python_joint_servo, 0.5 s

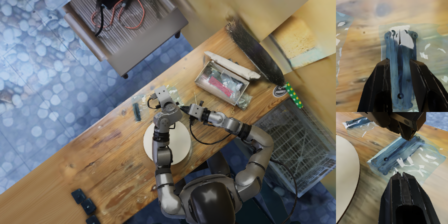R joints -46 -49 47 -7 57 22 6, 340 -19 43, 54 71 -44, 79 -61 -1, 1. L joints -75 8 -11 42 -86 61 82, 401 46 37, 46 10 -88, 16 -99 -2, 21. Camera 291 63 1175, 5 -2 -100, -30 -95 0
right.servo_j([-0.795, -0.848, 0.813, -0.121, 1.001, 0.380, 0.101])
right.gripper.move(0.001)
left.servo_j([-1.309, 0.143, -0.195, 0.734, -1.495, 1.058, 1.424])
left.gripper.move(0.021)

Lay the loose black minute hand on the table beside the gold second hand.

right.servo_j([-0.773, -0.805, 0.830, -0.101, 0.950, 0.314, 0.105])
right.gripper.move(0.002)
left.servo_j([-1.358, 0.126, -0.163, 0.778, -1.539, 1.075, 1.468])
left.gripper.move(0.020)
